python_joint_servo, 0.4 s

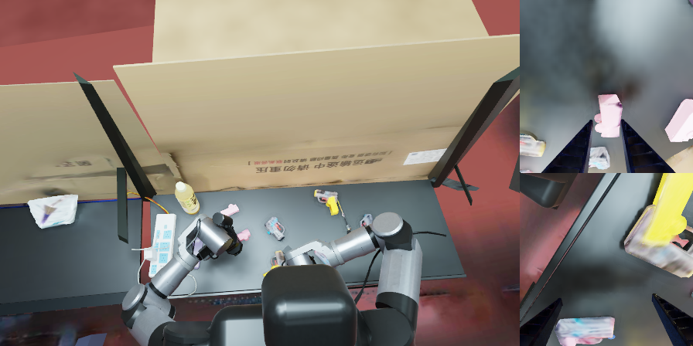R joints -71 -38 96 -122 -49 83 -111, 223 -104 41, 7 -8 -99, 76 65 0, 102. L joints -27 37 -33 -106 44 83 -75, 339 126 42, 10 -18 -98, 88 48 0, 33. Camera 66 51 1367, 37 -2 -93, -6 -100 0
right.servo_j([-1.243, -0.657, 1.670, -2.126, -0.850, 1.441, -1.935])
right.gripper.move(0.102)
left.servo_j([-0.473, 0.645, -0.570, -1.852, 0.772, 1.457, -1.301])
left.gripper.move(0.033)

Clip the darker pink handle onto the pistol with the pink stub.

right.servo_j([-1.241, -0.706, 1.679, -2.146, -0.841, 1.418, -1.955])
right.gripper.move(0.103)
left.servo_j([-0.478, 0.640, -0.570, -1.838, 0.775, 1.457, -1.302])
left.gripper.move(0.047)
